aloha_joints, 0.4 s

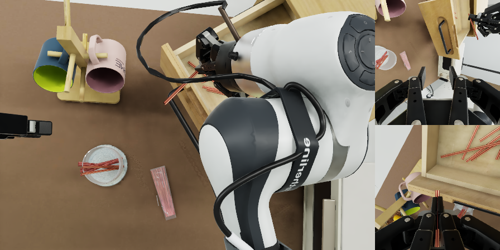R joints 2 28 6 -57 15 96 58, 718 -214 374, 18 32 -93, -73 -59 -35, 3. L joints -5 7 -14 -93 -53 110 -3, 593 41 405, 5 -81 -58, 4 -58 81, 44. Camera 553 -140 1010, 10 -8 -99, 5 -99 9
[-0.094, 0.119, -0.237, -1.622, -0.931, 1.913, -0.059, 0.50, 0.042, 0.487, 0.098, -0.997, 0.259, 1.682, 1.005, 0.04]

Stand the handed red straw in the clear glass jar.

[-0.094, 0.119, -0.237, -1.622, -0.931, 1.913, -0.059, 0.51, 0.145, 0.408, 0.074, -1.080, 0.229, 1.620, 1.361, 0.00]
